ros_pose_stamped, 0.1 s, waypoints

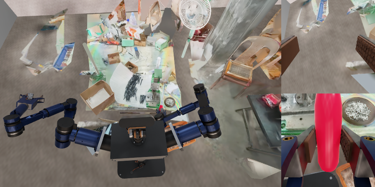R 315 -222 121, 68 -11 -72, -19 -98 -3, 29. L 309 715 553, 73 25 -63, -6 -90 -42, 74. Camera -186 -16 1457, 46 -1 -89, -5 -100 -1
right_pose: {position: {x: 0.3146, y: -0.2224, z: 0.1208}, orientation: {x: 0.924, y: -0.093, z: 0.370, w: 0.024}}
right_gripper: {position: 0.0293}
left_pose: {position: {x: 0.3091, y: 0.7150, z: 0.5530}, orientation: {x: -0.896, y: 0.112, z: -0.385, w: 0.189}}
left_gripper: {position: 0.0742}

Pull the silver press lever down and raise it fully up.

right_pose: {position: {x: 0.3093, y: -0.2221, z: 0.1311}, orientation: {x: 0.925, y: -0.095, z: 0.367, w: 0.023}}
right_gripper: {position: 0.0225}
left_pose: {position: {x: 0.3191, y: 0.7117, z: 0.5537}, orientation: {x: -0.890, y: 0.090, z: -0.414, w: 0.167}}
